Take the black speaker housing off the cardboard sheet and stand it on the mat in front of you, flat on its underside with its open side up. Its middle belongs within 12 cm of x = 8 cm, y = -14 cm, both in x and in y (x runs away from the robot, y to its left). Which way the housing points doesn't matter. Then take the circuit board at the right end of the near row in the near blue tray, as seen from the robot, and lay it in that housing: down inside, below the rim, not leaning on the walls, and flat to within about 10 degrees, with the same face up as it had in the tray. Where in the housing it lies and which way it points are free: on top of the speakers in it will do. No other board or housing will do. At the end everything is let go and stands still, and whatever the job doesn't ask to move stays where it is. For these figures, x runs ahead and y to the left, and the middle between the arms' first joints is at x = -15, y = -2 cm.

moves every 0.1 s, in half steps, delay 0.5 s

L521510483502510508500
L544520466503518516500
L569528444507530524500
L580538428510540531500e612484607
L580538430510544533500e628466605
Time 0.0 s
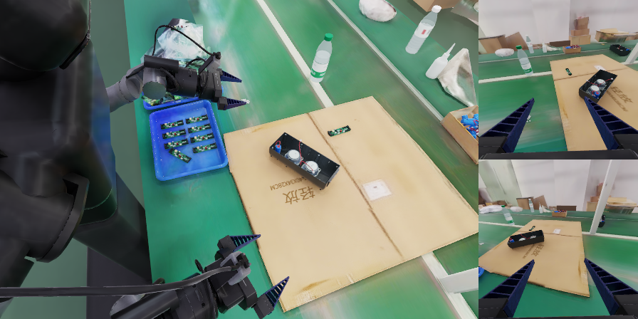C557 R518652287582524552553501415103e405606222 L505655422595527514514502401103e377648399

L574542434510544537500
L566538440512544537500
L559534445512544535500
L549532455510540535500
L542528462510538535500
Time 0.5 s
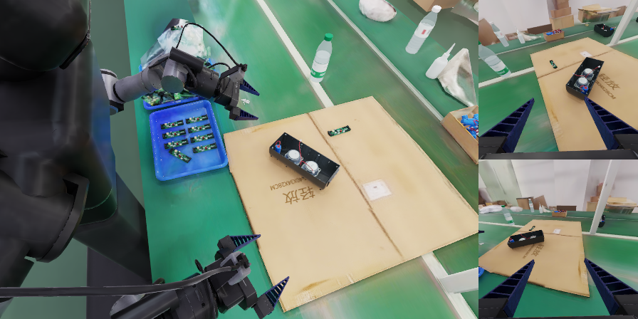C557 R518652287582524552553501415103e405606222 L521664407586550489483507402103e399645415

L531520476509530527500
L521512483505522520500
L508510492503510512500
L504502498
hold
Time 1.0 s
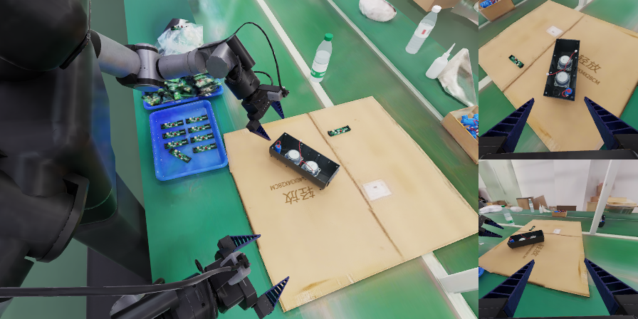C557 R518652287582524552553501415103e405606222 L534673392555576465444503418103e430631424

hold
hold
L512528495500502500500
L527554487
L533572478
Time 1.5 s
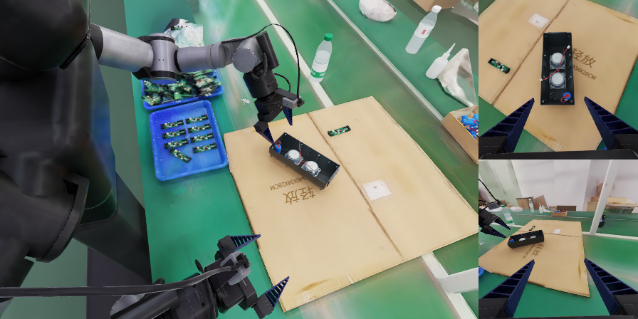C557 R518652287582524552553501415103e405606222 L537675390545581463436500423103e443623420

L540576470500502502500
L529560476
L519540485
L510520495500498500460
L502504498498498500460
L500500502498498500460
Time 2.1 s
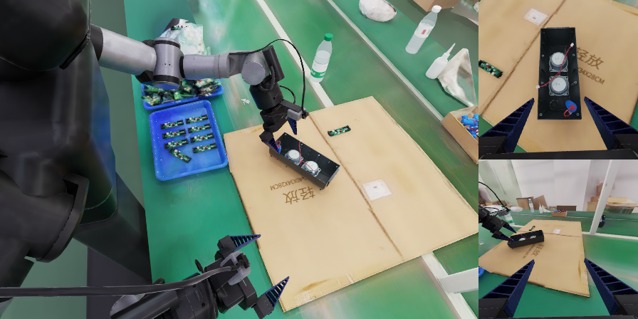C557 R518652287582524552553501415103e405606222 L543686386545581462435501424103e447622414

L500500502500498500460
L500500502500500500460
L498478506
L494456508
L495446510
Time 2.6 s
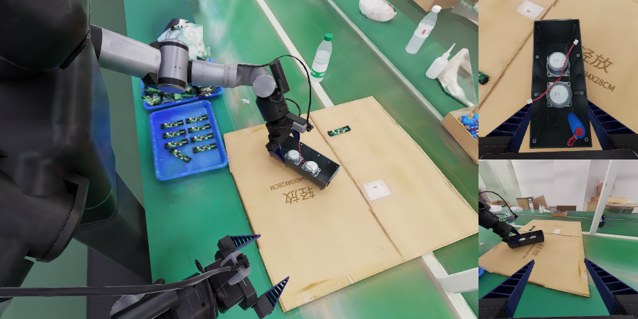C557 R518652287582524552553501415103e405606222 L547693383544581462434500425093e454618406

L492450508
L494472508
L502488500
L504494498
L504494498
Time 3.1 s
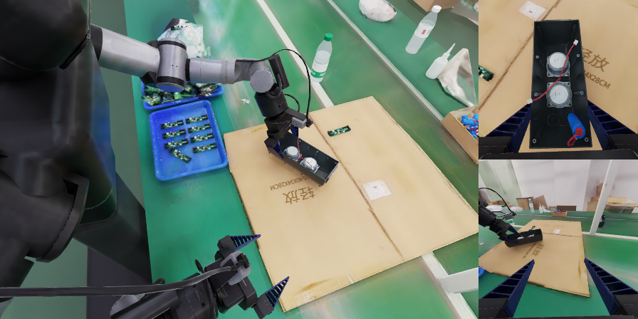C557 R518652287582524552553501415103e405606222 L545687385544581462435499424093e451620410

L504494498
L504494498
L504494498
L504496498
L502496500
Le500494508
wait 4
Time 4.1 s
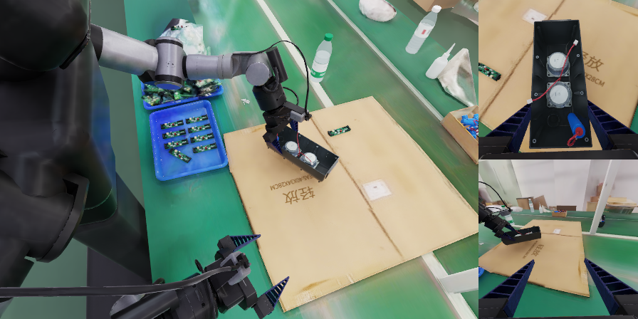C557 R518652287582524552553501415103e405606222 L544684385544581462434500425093e449621413

hold
hold
hold
hold
hold
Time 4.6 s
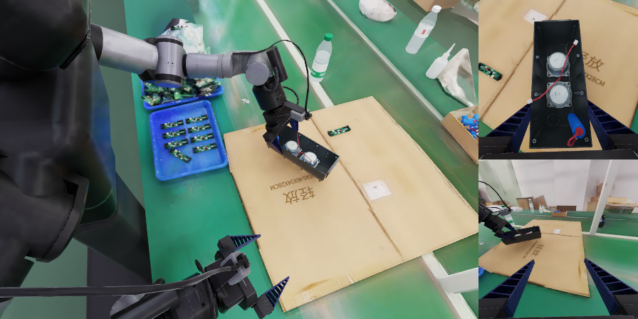C557 R518652287582524552553501415103e405606222 L544684386544581462435500424093e449620414

hold
L479498483
L458496466500504500490
L425500440500512500490
L406496429500514500490
L394496420500516500490
L394496420500516498490
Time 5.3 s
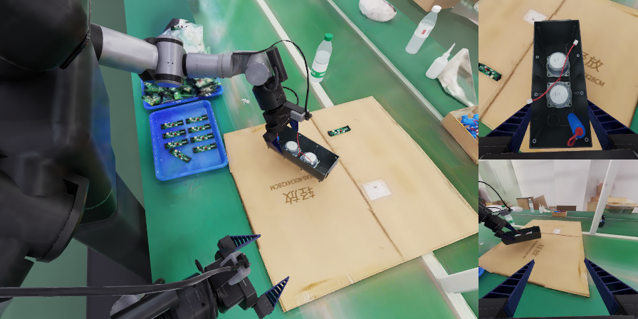C557 R518652287582524552553501415103e405606222 L543683385545581462435500424093e447622415

L390498422500514500490
L388498426500514500490
L388500432500514500490
L383504435500512500490
L381508439500512500490e431534488
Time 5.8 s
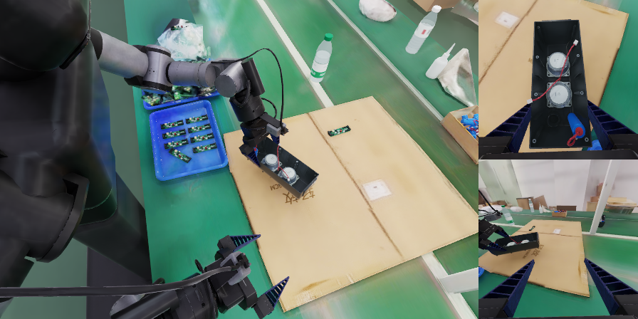C557 R518652287582524552553501415103e405606222 L519682367540581457427500432093e433633419

L379508441498512500490e427532486
L383518441498512500490
L385528445498512502490
L430546468498508502490
L473556486
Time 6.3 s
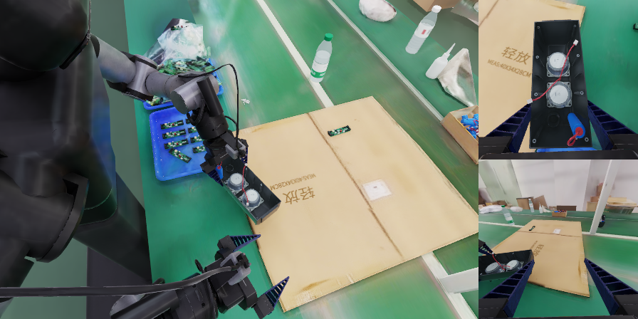C557 R518652287582524552553501415103e405606222 L490683350535581454420501440093e418641419

L494548502
L492532502
L498514500
L498508502
L498504500
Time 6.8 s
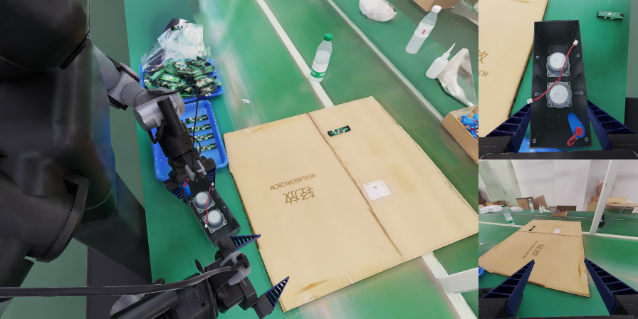C557 R518652287582524552553501415103e405606222 L470691340533580450416501446093e403645417

L498504500
L498504500
L498504500
hold
hold
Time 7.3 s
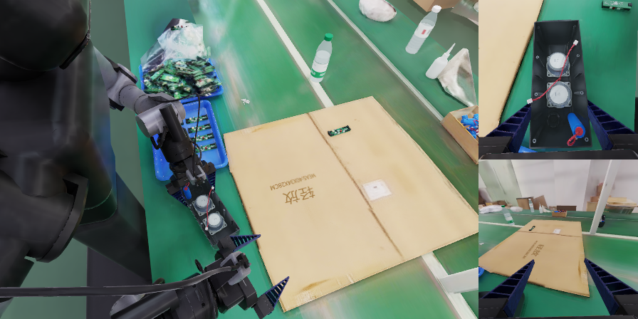C557 R518652287582524552553501415103e405606222 L469695340532581450416500446093e401646417

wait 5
L498504500502500502514
L498504500502500502511
L498502500500500500509
hold
L498504502
hold
hold
L498470506
L493442510
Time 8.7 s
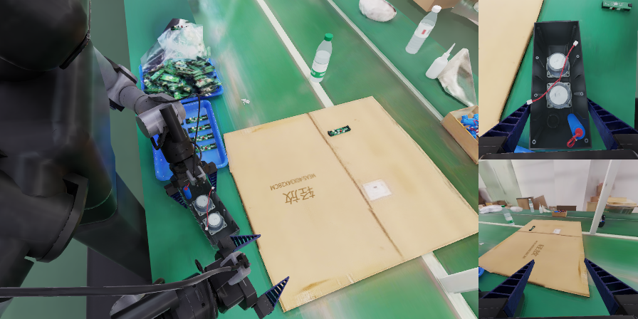C557 R518652287582524552553501415103e405606222 L469695340532581450416500446102e401646417

L490410528502498500500
L479398545504496502500
L468440578513482511480
L454492604525470523480
L443516615530468528472
L443518619528470528481e501462556
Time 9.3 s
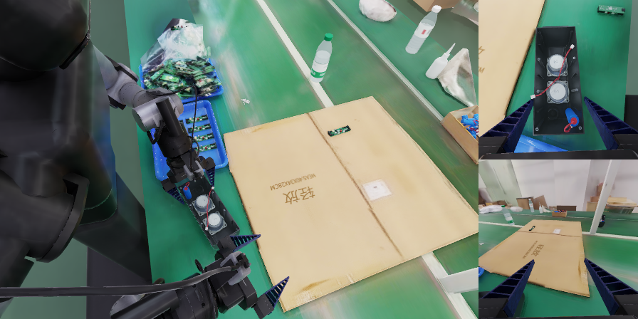C557 R518652287582524552553501415103e405606222 L466685343530582452416499446102e402644419

L443520619526470528475e498454568
L449518621531470526483
L457514590523478519483
L470512564515484515490
L484506531508492508495e503474524
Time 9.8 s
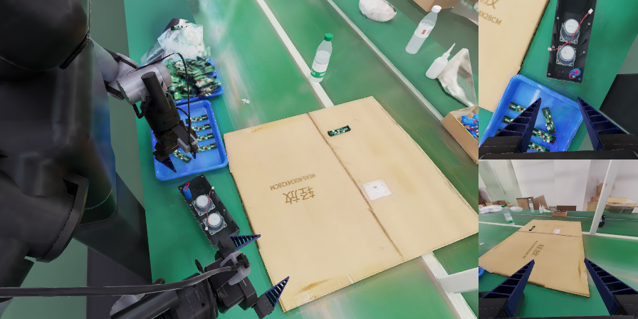C557 R518652287582524552553501415103e405606222 L453681369519595476432496427066e403639427

L497502510e505486512
hold
hold
hold
hold
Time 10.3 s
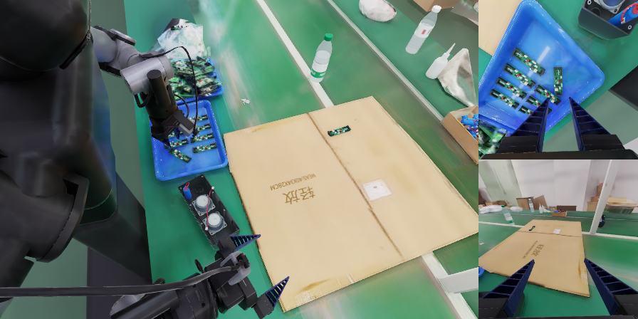C557 R518652287582524552553501415103e405606222 L443685390506600497447500415041e403630439

L506528496
L511556491
L502570492e500498502
L500572494e504494504
L502552502
L498532500
L498514498500498500460
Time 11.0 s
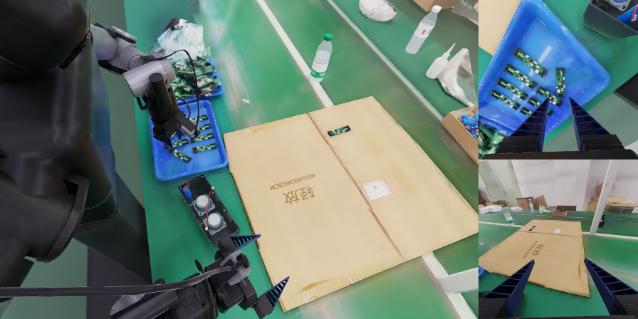C557 R518652287582524552553501415103e405606222 L445690389507600497447501415041e403629439

L496504500500498500460e504494504
L498500498500500500474e506492506
L500500498500502502476
L500500498498500500476
L500502500500500500476
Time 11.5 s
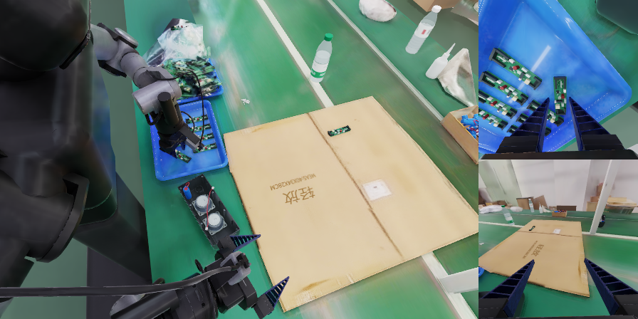C557 R518652287582524552553501415103e405606222 L446701389506600497447501415033e403630439

L500476502
L500452500
L506444498
L504448500e531464524
L506470500e525470519
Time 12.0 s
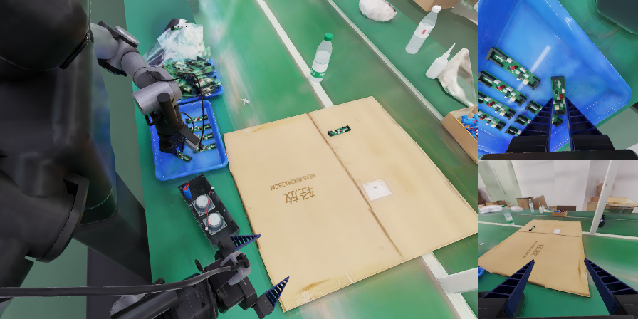C557 R518652287582524552553501415103e405606222 L445701388506600497447500415025e404629440

L506490500
hold
hold
L509488476498504500490
L521474455498510500490
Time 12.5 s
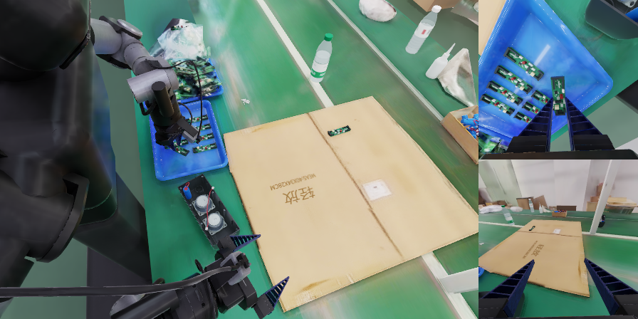C557 R518652287582524552553501415103e405606222 L445691389506600497448500415025e408625442

L540462428500516500490e603502458
L549456411500518500490e628492439
L558460403500522496490
L558470401500524498490
L556482397502524500490
L558492397502524500490e591462411
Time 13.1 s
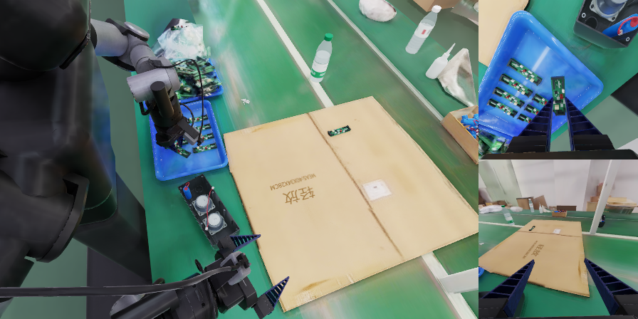C557 R518652287582524552553501415103e405606222 L448686382505600496443500418025e417626438

L556498397500524500490e579452414
L562500401502522498490
L551522409502518500490
L547542419502516500490
L526556459502508500490e518480459
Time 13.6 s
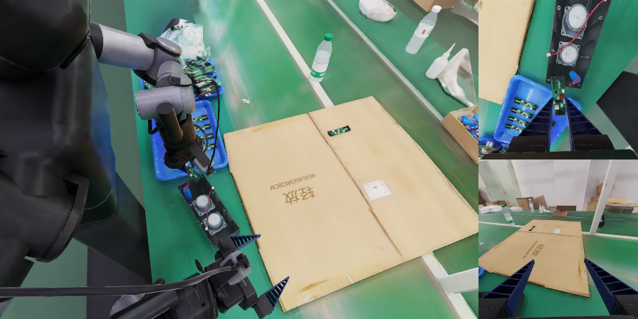C557 R518652287582524552553501415103e405606222 L463679352504600494426499433025e445623414

L508562492e508484494
L505546510
L502528504
L500514500
L498506500e504494500
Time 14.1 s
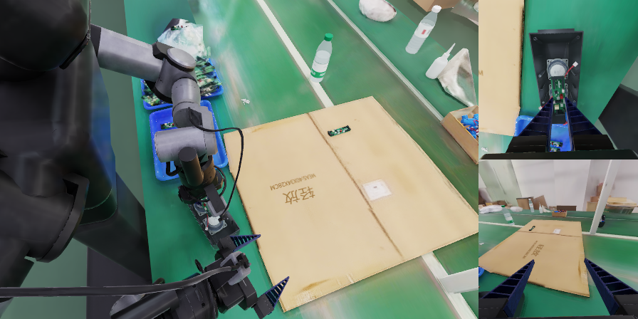C557 R518652287582524552553501415103e405606222 L474685329504600493415499447025e456618395

Le504492502
hold
hold
hold
L500500500500500500515
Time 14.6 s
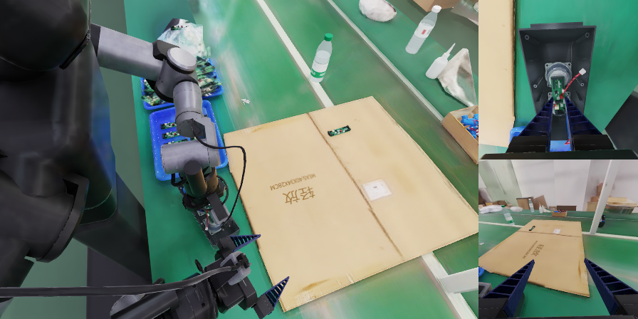C557 R518652287582524552553501415103e405606222 L475692331504600495416501446025e457617394

L500500500500500500515
L500500502500500500511
hold
hold
hold
L500476500
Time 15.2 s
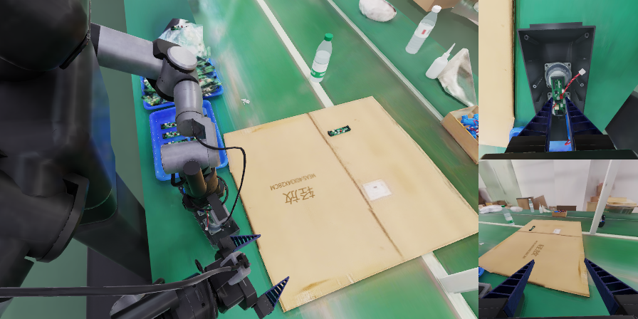C557 R518652287582524552553501415103e405606222 L475692330504600494416500446037e457616394

L498452502
L502424502498500500512
L500406504498500500512e525436511
L502420502498500498518e526432509
L506442500500502496513
L502472500500502498506
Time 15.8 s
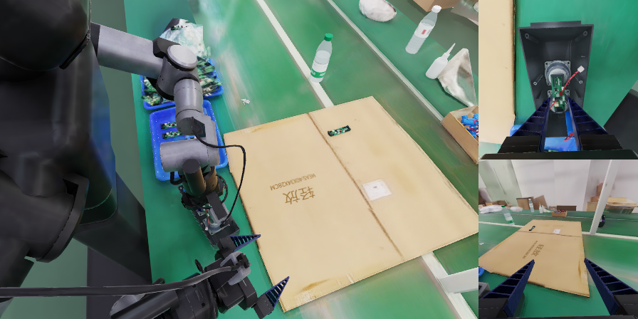C557 R518652287582524552553501415103e405606222 L475688331504600495416500446038e459613395

L502490498
hold
hold
hold
hold
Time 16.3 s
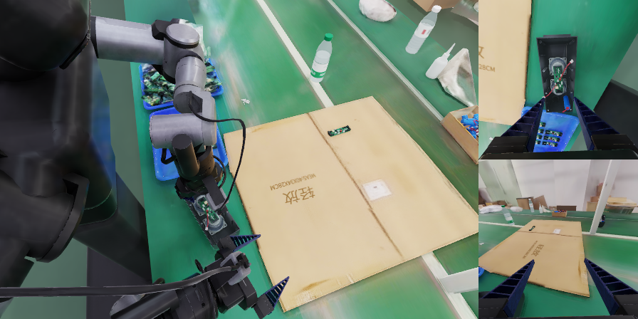C557 R518652287582524552553501415103e405606222 L474672332504600494416500446061e463603397

hold
hold
hold
hold
hold
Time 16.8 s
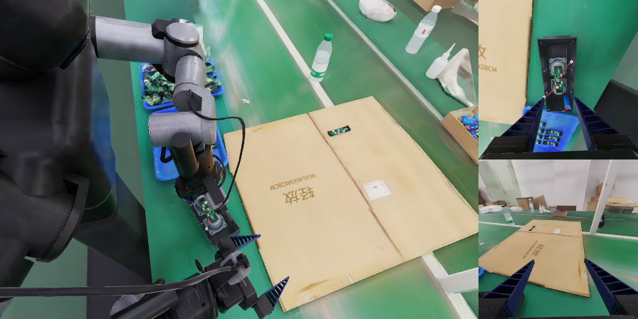C557 R518652287582524552553501415103e405606222 L474671332504600494416500446061e463602397

hold
hold
hold
hold
hold
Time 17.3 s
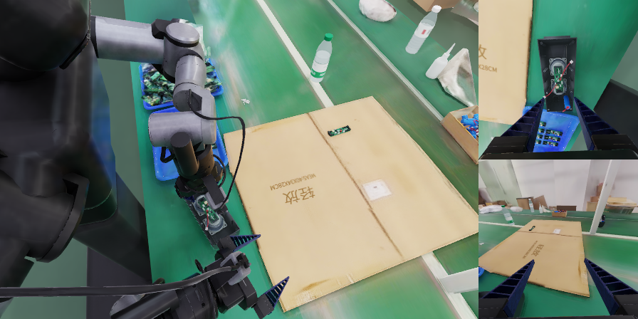C557 R518652287582524552553501415103e405606222 L474671332504600494416500446061e463602397

done
